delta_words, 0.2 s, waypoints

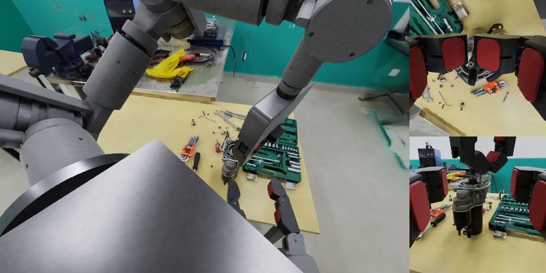R 138 483 234, -6 -4 100, 100 1 6, 106. L 139 487 351, -8 98 17, -76 5 -64, 2. Base. Head 46 48. Camera 690, 0 75 67, 100 0 0

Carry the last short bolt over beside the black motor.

R tipaway 0 close 1 L left 2 down 1 tipaway 0 close 2 B500500500 E500500
